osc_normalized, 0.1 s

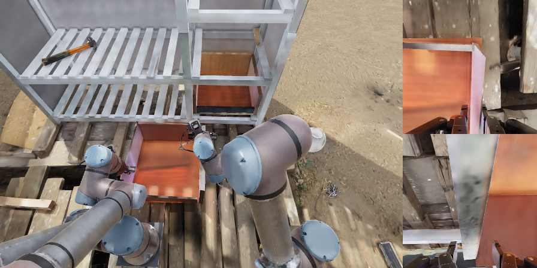R 513 72 190, 73 5 -69, 0 100 7, 50. L 291 426 186, 25 7 -96, 0 100 7, 20. Camera -109 36 1076, 57 4 -82, 3 -100 -3

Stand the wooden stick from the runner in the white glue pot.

[-0.006, -0.040, 0.119, -0.071, 0.007, 0.001, -0.14, 0.000, 0.000, 0.000, 0.000, 0.000, 0.000, 1.00]
